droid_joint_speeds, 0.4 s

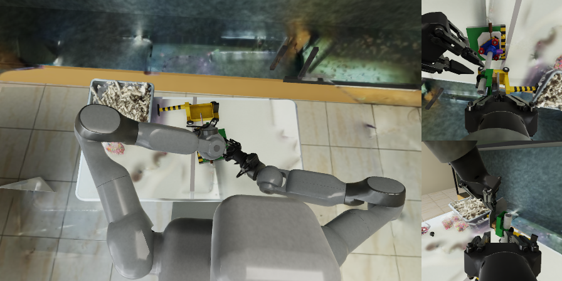R joints -1 33 -76 122 64 1 26, 432 25 307, 60 67 -43, 74 -67 0, 33. L joints -41 -64 92 -115 30 20 70, 477 86 327, 51 11 -86, -21 98 0, 4. Camera 70 47 1388, 32 0 -95, 5 -100 1

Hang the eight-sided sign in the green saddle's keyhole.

[0.00, 0.00, 0.00, 0.00, 0.00, 0.00, 0.00, 0.62, 0.00, -0.07, -0.03, 0.08, -0.08, -0.09, 0.05, 1.00]
